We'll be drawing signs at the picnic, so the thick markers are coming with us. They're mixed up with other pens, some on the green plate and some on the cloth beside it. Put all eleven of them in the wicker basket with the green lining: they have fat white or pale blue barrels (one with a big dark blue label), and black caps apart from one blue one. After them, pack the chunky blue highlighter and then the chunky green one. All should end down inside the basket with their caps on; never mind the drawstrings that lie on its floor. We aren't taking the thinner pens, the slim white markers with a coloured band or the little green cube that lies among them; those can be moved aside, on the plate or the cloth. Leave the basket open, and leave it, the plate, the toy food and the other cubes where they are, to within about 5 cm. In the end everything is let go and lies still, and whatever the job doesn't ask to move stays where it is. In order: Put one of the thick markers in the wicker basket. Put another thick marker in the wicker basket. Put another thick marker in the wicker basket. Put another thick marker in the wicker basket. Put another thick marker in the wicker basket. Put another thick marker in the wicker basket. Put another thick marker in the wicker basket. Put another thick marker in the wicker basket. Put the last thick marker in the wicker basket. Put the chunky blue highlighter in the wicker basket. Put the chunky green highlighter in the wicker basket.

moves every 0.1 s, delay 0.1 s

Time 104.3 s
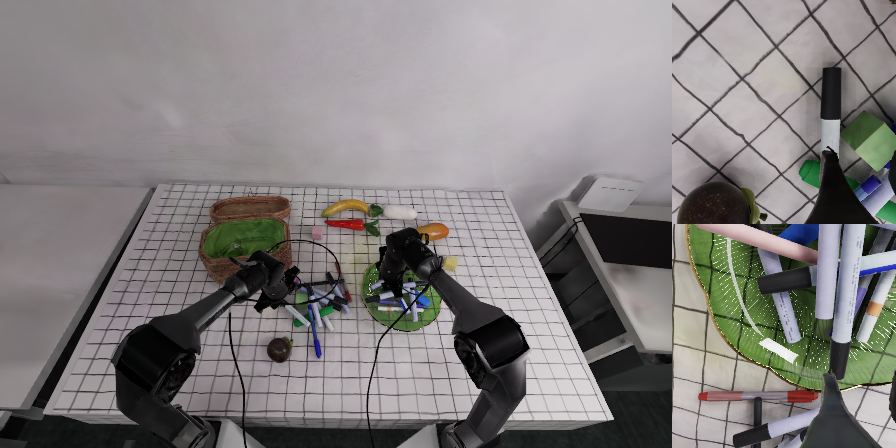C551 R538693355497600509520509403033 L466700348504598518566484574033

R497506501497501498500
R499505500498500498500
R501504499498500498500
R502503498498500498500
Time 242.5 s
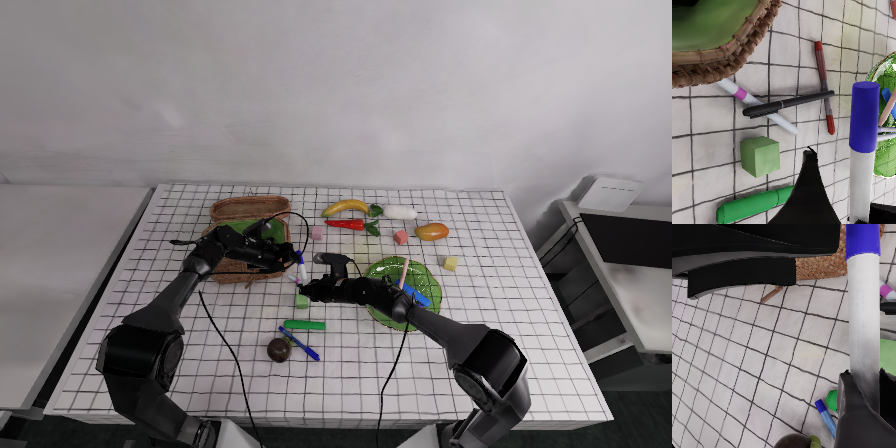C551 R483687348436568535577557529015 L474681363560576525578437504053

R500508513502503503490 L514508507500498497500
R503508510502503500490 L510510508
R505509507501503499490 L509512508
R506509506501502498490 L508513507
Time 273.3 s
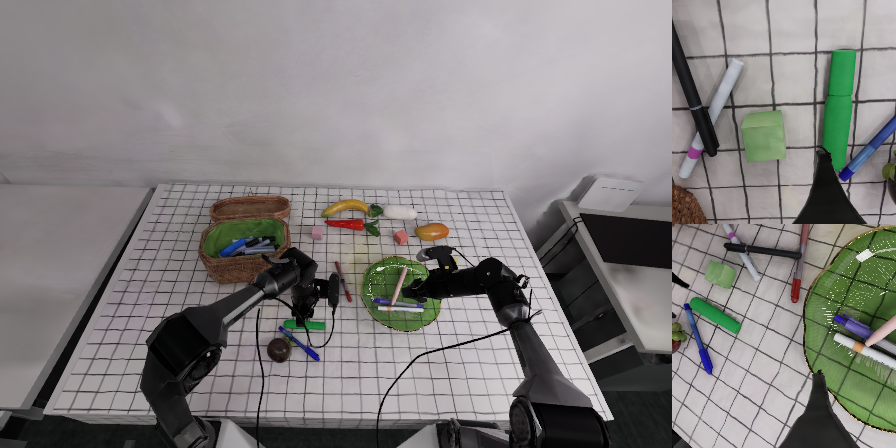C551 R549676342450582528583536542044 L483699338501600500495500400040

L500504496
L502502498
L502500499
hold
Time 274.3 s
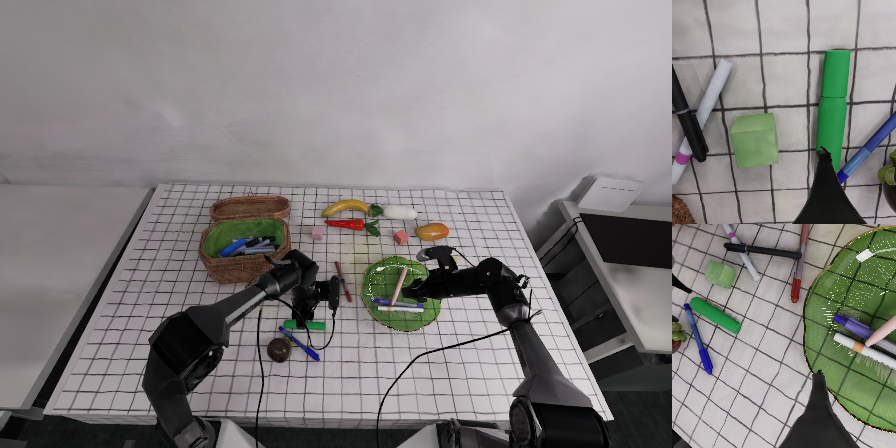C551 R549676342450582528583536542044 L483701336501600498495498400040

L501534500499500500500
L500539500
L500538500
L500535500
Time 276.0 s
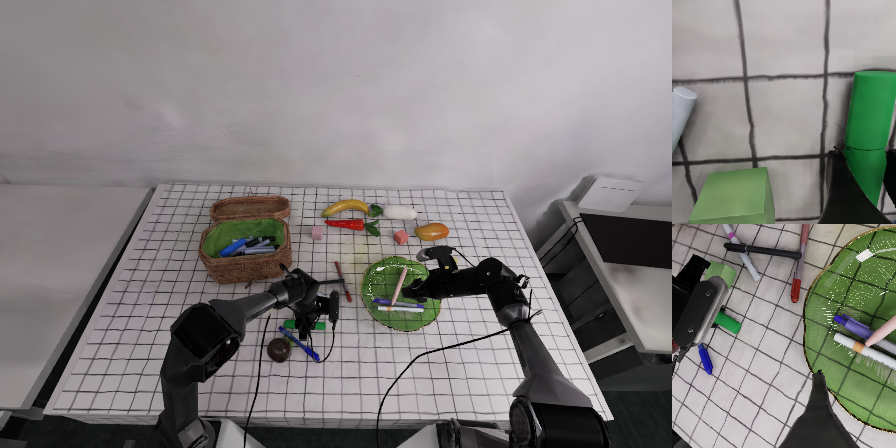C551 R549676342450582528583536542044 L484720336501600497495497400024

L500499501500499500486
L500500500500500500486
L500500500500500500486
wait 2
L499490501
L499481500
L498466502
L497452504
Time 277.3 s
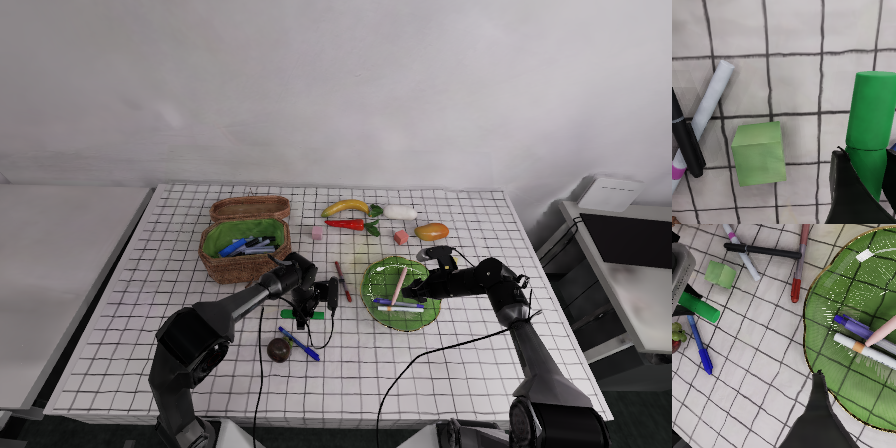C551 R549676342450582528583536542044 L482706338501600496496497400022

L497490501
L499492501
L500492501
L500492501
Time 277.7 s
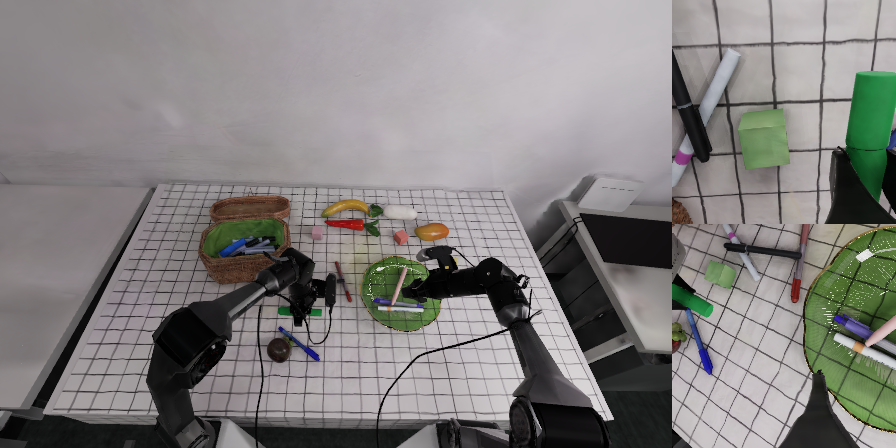C551 R549676342450582528583536542044 L481704339501600496496496400022

L500493501
L500495501
L499498500
L499499500
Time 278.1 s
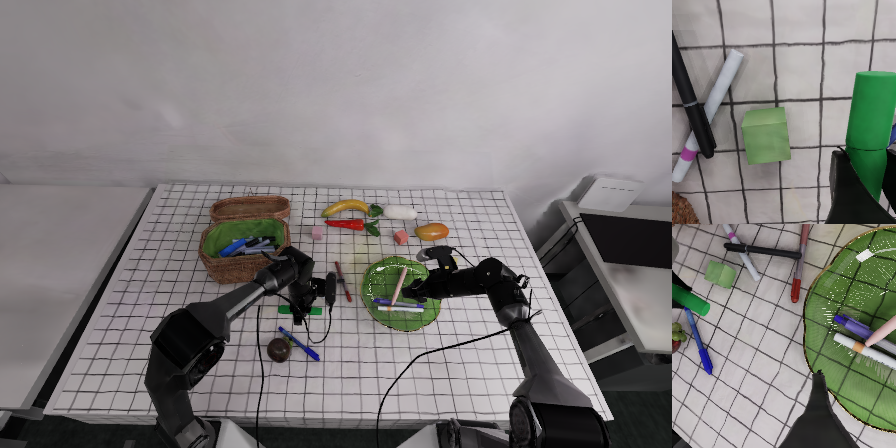C551 R549676342450582528583536542044 L481702339501600497496497400022

hold
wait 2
L494491506502499500490
L488481513504499499490
L482475520507499498490
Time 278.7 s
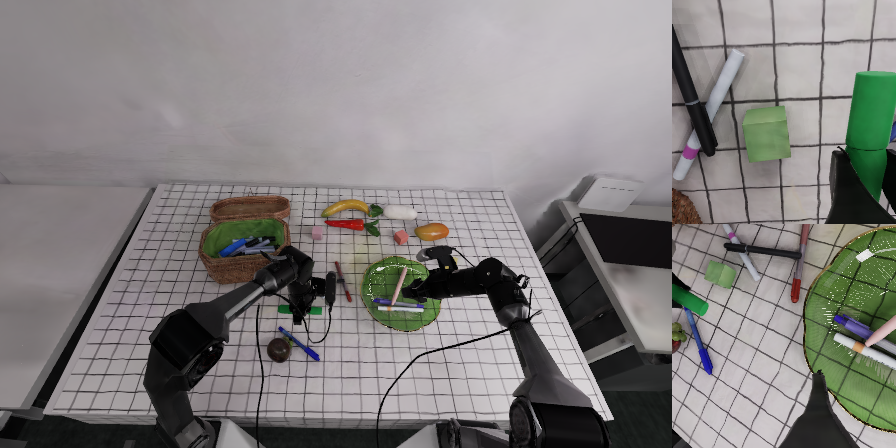C551 R549676342450582528583536542044 L481701340502600497496498400022

L477473526509498498490
L476476528509498499490
L475478529509497499490
L475479529508497499490
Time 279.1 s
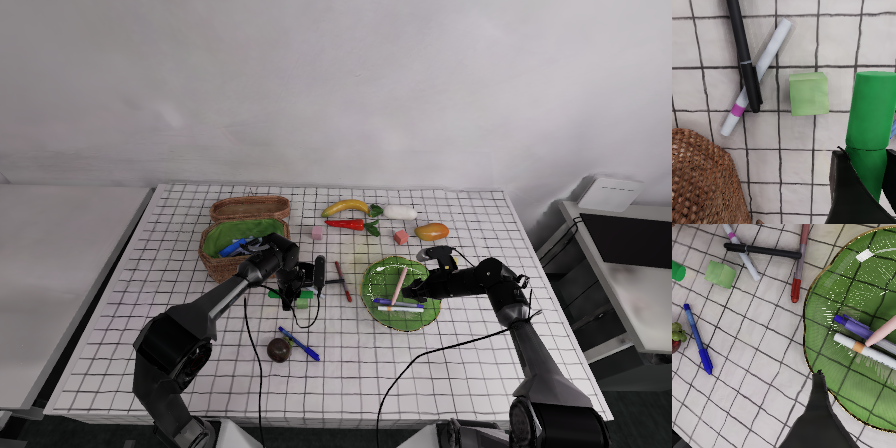C551 R549676342450582528583536542044 L474692348504600507498507400022

L474480530508497499490
L474481531508497499490
L474482531508497500490
L475484532508497500490
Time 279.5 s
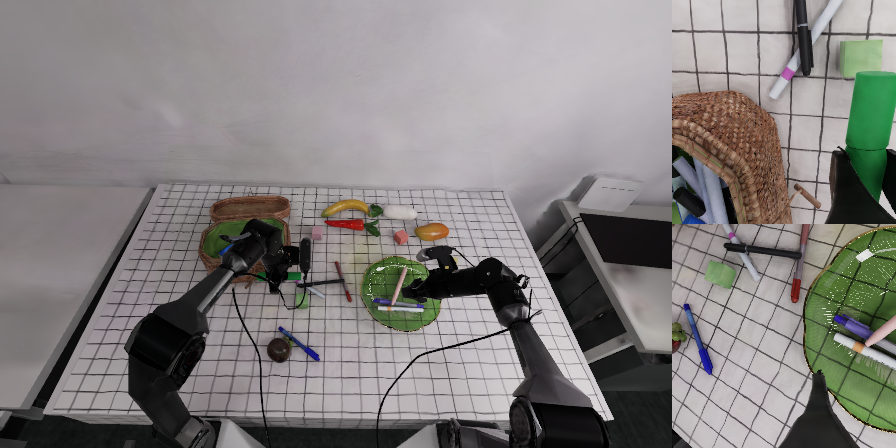C551 R549676342450582528583536542044 L466686358505599515502515401022

L474487533507497500490
L474492534505497500490
L475498535504497499490
L476504536503497499490
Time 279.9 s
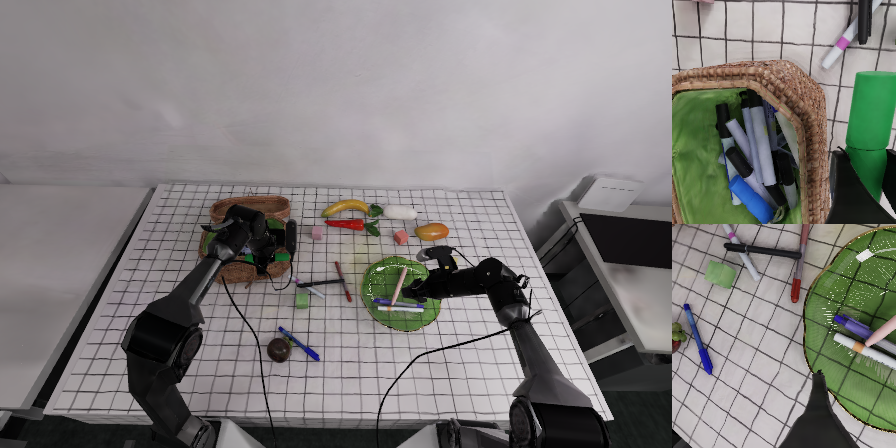C551 R549676342450582528583536542044 L457680369505597524506524403022

L477507536502497499490
L481514536501497498490
L484520535499498497490
L491529531497498498490
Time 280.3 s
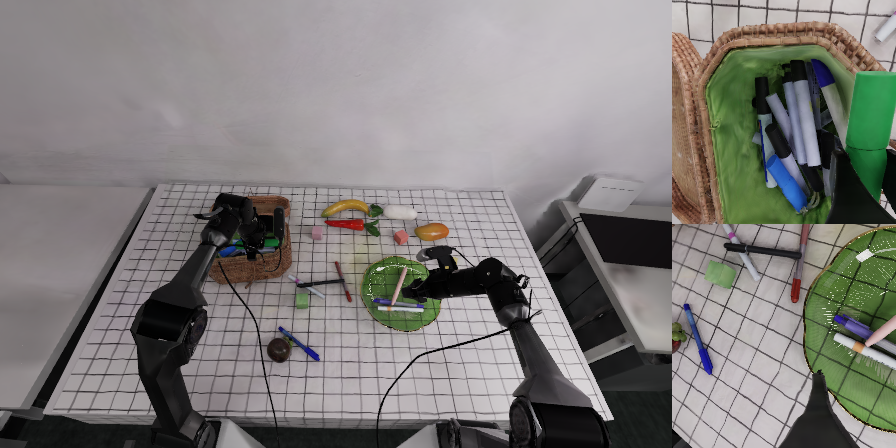C551 R549676342450582528583536542044 L449681381504596527509527404022

L496533526496498498490
L500527516496498499490
L504524511496499499490
L505522509497499499490
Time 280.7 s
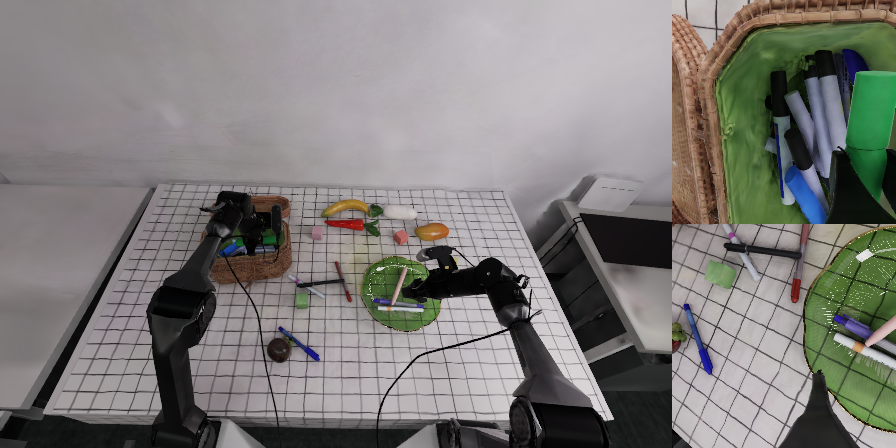C551 R549676342450582528583536542044 L446690388504597524510523403022

L505517506
L506516505
L506514505498499499490
L507514506
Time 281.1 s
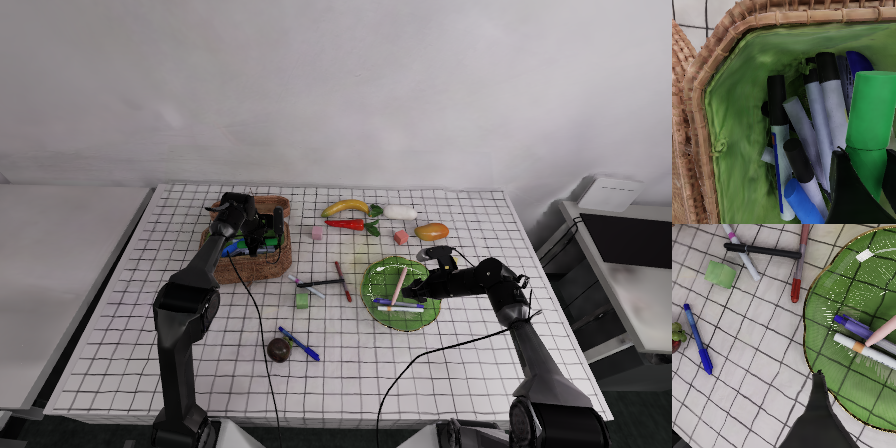C551 R549676342450582528583536542044 L446694389503598521510521403022

L508515506498499499490
L508512504
L508512503
L507512502498499499490
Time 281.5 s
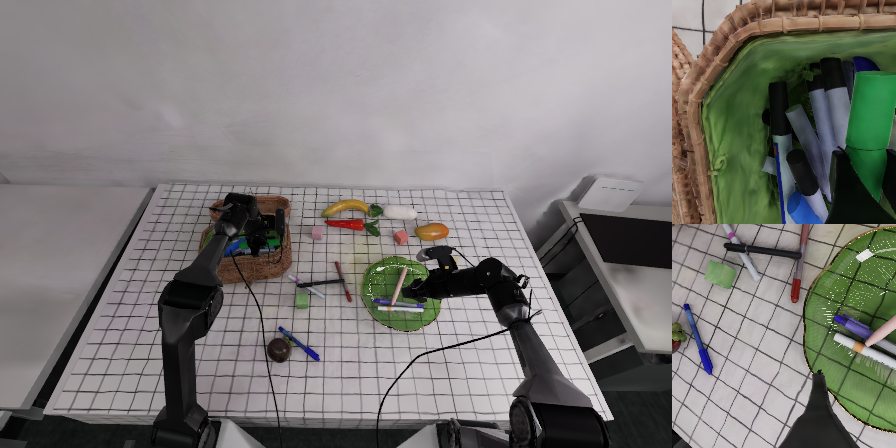C551 R549676342450582528583536542044 L447697391503598520510520402022

L507512502
L507513502497499499490
L507514502497499499490
L507513501497499500490
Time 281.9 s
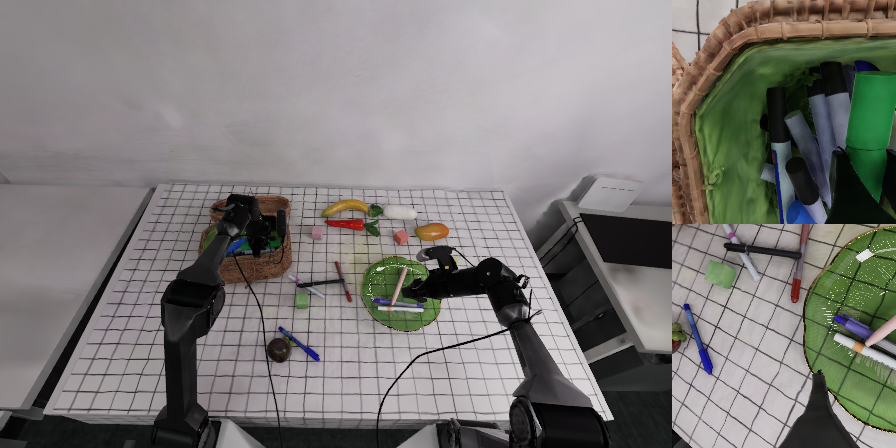C551 R549676342450582528583536542044 L447699391503598519510519402022

L506510500
L506508500
L505506500
L504506500
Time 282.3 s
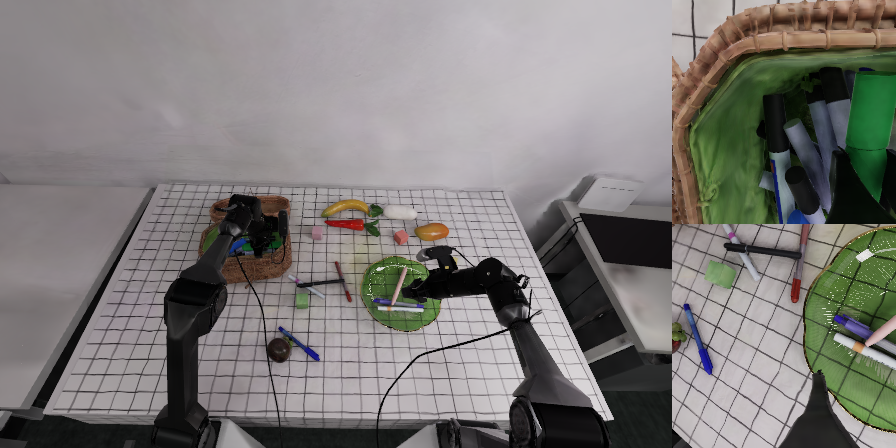C551 R549676342450582528583536542044 L448700391503598518510517402022

L504506500
L504506500
L503505500
L502504500
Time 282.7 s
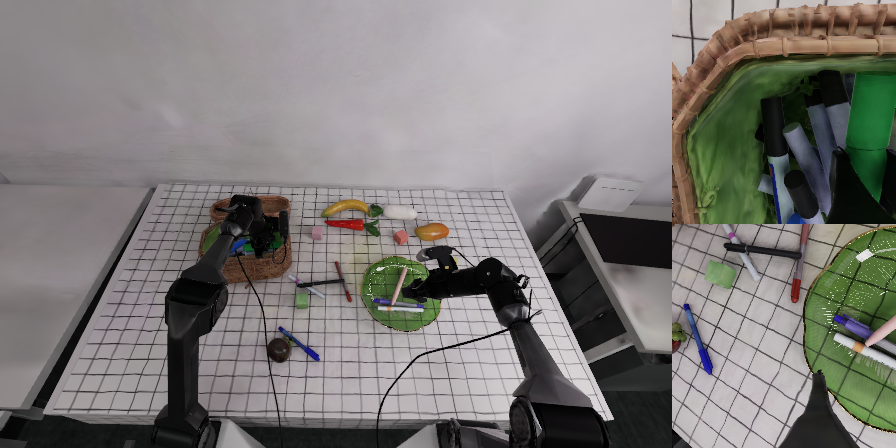C551 R549676342450582528583536542044 L449701391503598517511517402022

L501502500
hold
hold
hold
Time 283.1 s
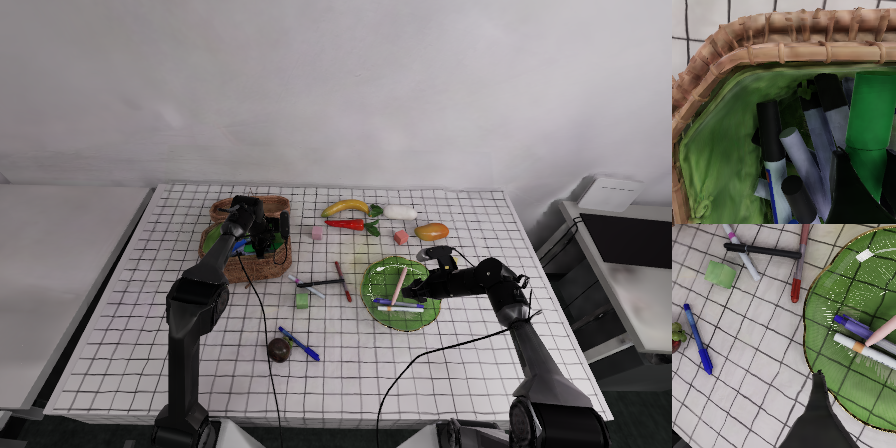C551 R549676342450582528583536542044 L449702391503599517511516402022

L500500500500500500519
L500500500500500500519
L496488503504497498513
L491475506507494497500
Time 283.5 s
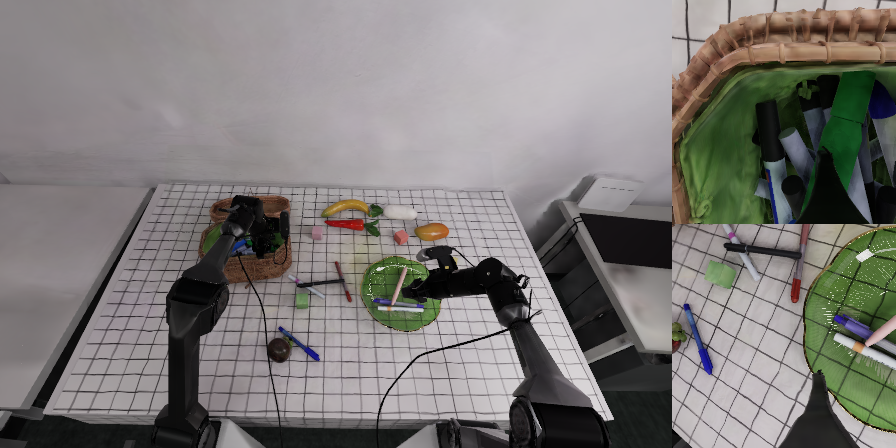C551 R549676342450582528583536542044 L449702391503599517511516402039

L485465501509487495500
L481458497510482493500
L479459489509479492500
L480464484508478492500
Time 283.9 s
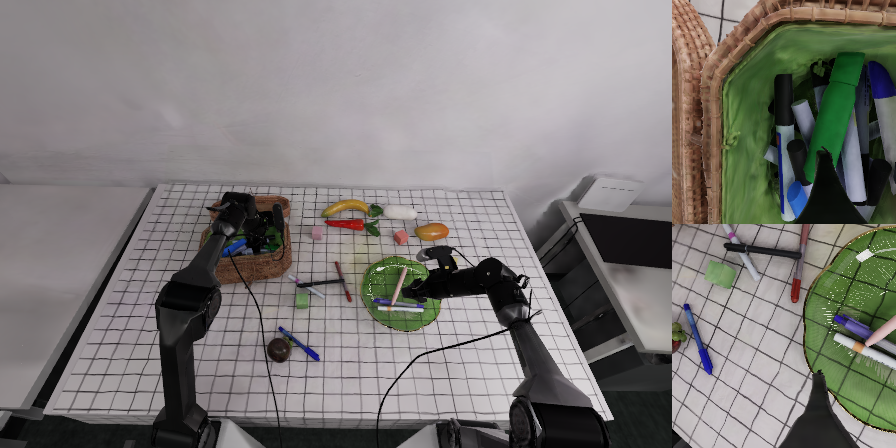C551 R549676342450582528583536542044 L446692391504597524524522406039

L482468479507478492500
L483471477507478491500
L483472475506478491505
L484473474506478491505
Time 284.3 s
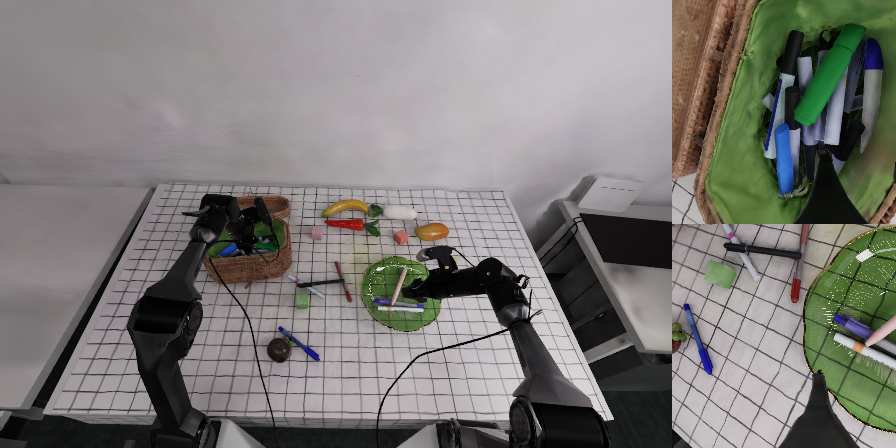C551 R549676342450582528583536542044 L440683384504595531547525416040

L484474473506478491500
L485475473506478490500
L488480479506482492500
L491484485505487493500
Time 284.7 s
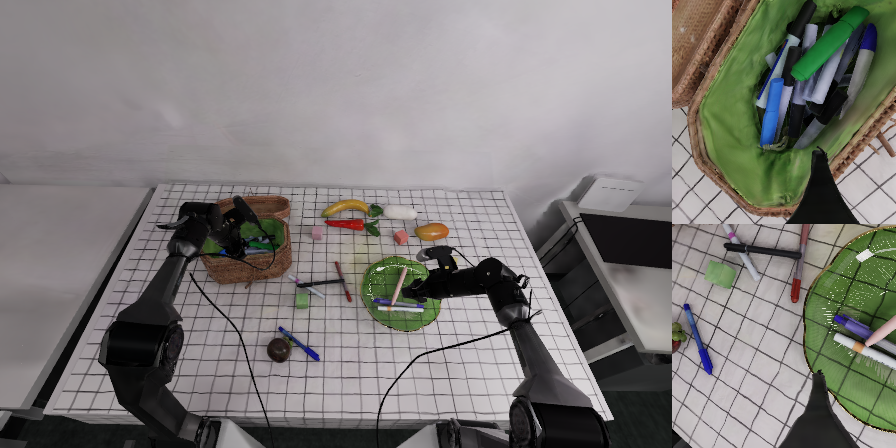C551 R549676342450582528583536542044 L435675375504593536568524430043

L493489490504491495500
L494491491503492496500
L494491492503493496500
L495491492504493496500
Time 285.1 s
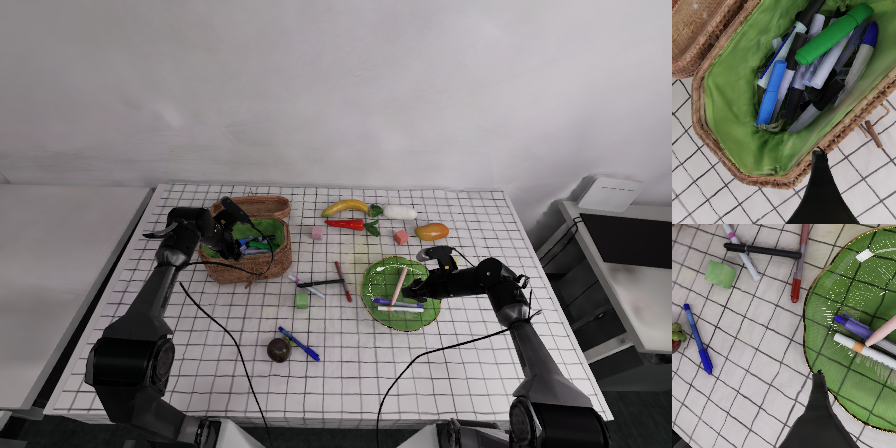C551 R549676342450582528583536542044 L433671371504592539575523438043

L494491492504493496500
L495491493503493496500
L495491493503494496500
L495492492503494496500
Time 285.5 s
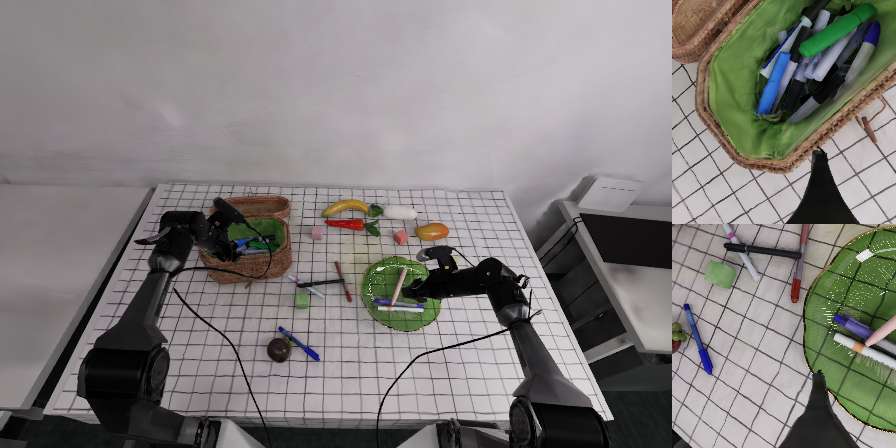C551 R549676342450582528583536542044 L431669368504591541580521444043

L496494494502495497500
L498496497502497498500
L499497499502498498500
L498497499
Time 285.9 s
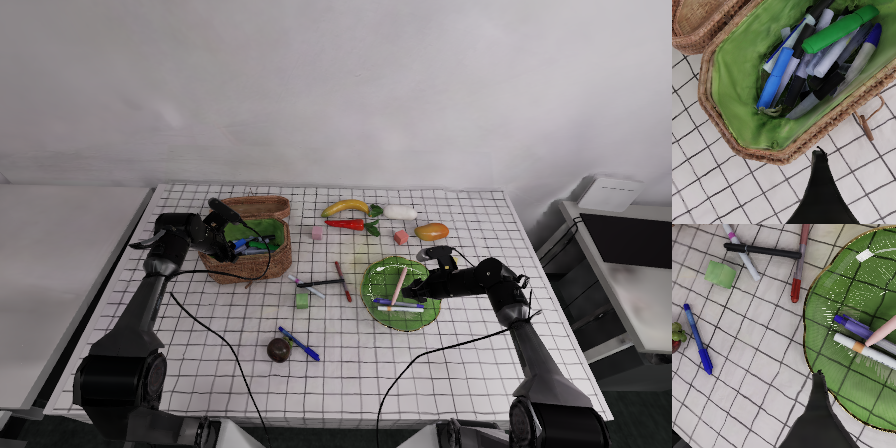C551 R549676342450582528583536542044 L430668367504591542582520447043

L498497499
L499497499
L499498500
hold
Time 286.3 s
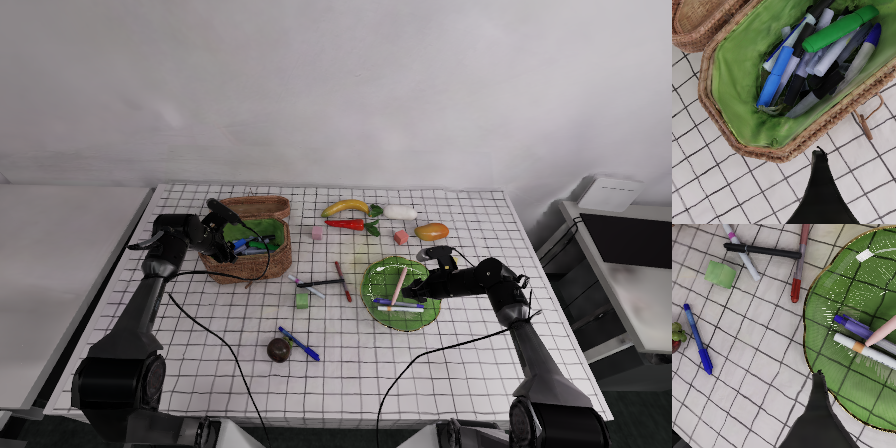C551 R549676342450582528583536542044 L430668366505591542583520448043

hold
hold
hold
hold
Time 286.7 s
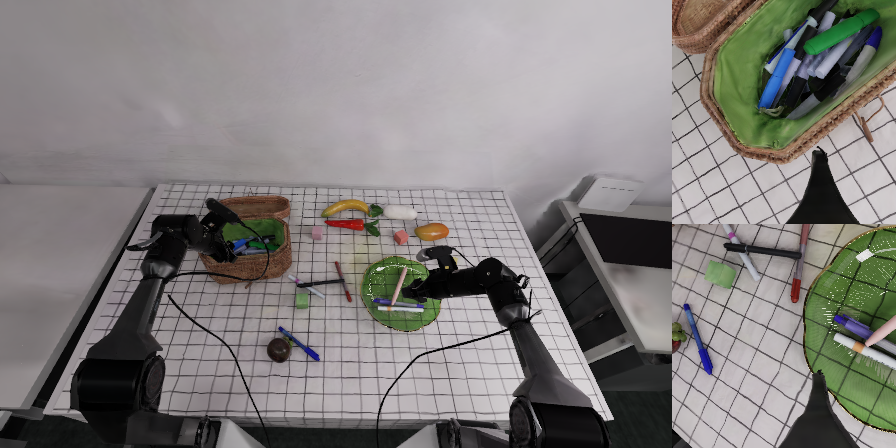C551 R549676342450582528583536542044 L430668367505590543583520448043

hold
hold
hold
hold
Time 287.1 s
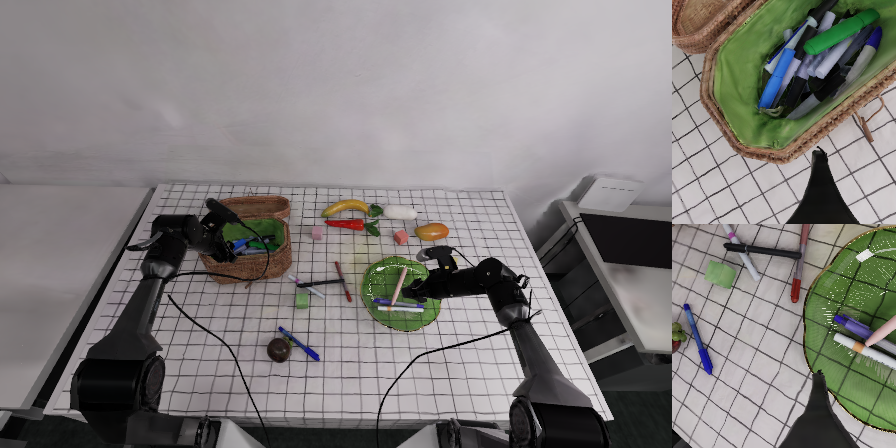C551 R549676342450582528583536542044 L430668367505590543583520448043

hold
hold
hold
hold
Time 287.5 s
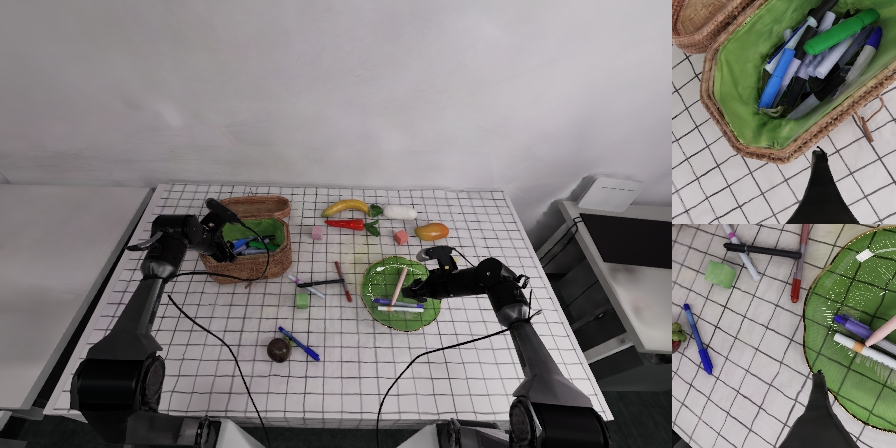C551 R549676342450582528583536542044 L430668367505590543583520448043

hold
hold
hold
hold
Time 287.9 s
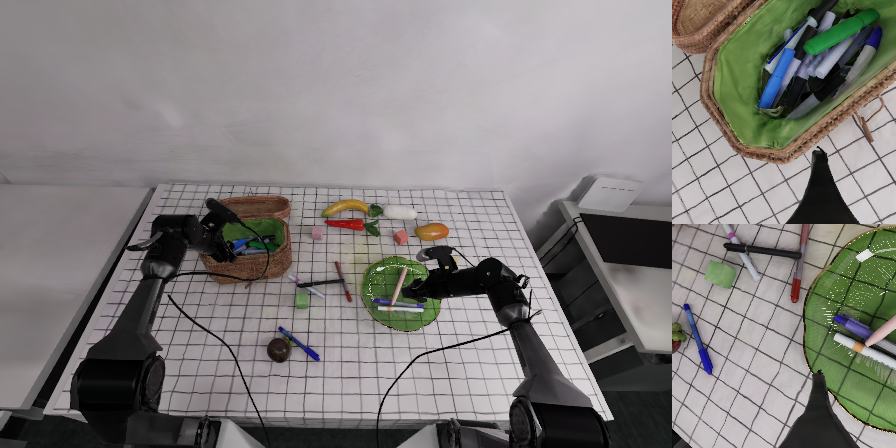C551 R549676342450582528583536542044 L430668367505590543583520448043

done
